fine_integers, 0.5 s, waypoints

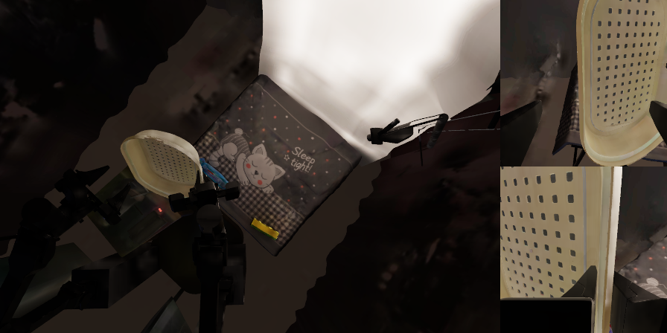R 388 -216 300, 88 26 -40, 19 -96 -20, 3. L 378 7 332, 65 -65 -39, -62 -75 21, 86. Camera 308 -357 1119, 12 0 -99, -3 -100 0
38752,-21558,30009,-24175,-839,-15372,254,37779,688,33208,21671,-6174,13042,8600

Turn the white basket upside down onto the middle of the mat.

38739,-21547,29995,-24178,-842,-15354,0,39738,-199,32362,21678,-6167,13042,6854
